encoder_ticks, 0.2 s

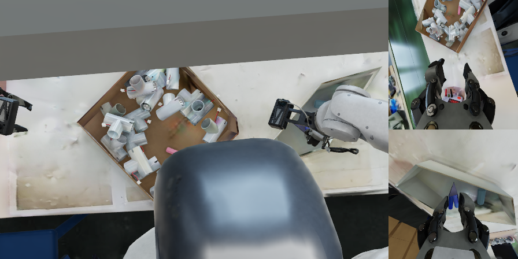R joints 1 -27 -31 -108 -26 -9 51, 322 -277 54, 5 7 -100, 91 -43 1, 25. L joints -46 -31 82 -78 84 -27 64, 369 383 234, 0 -67 -74, -91 30 -28, 42. Camera 126 32 1257, 18 -1 -98, -8 -100 0
2065,1737,1690,818,1755,1951,2632,25,1523,1700,2985,1164,2999,1738,2780,42

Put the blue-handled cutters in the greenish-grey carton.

2024,1697,1681,866,1743,1965,2597,0,1523,1700,2985,1164,2999,1738,2780,42
